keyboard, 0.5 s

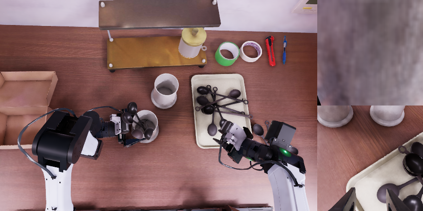R 242 739 120, -58 68 45, 55 -7 83, 33. L -15 813 163, 100 5 9, 9 0 -100, 84. Camera 864, 5 96 29, 100 -5 0

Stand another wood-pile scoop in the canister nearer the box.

R> d71 f14 w2 k13 e12 l10 x1 L> x14
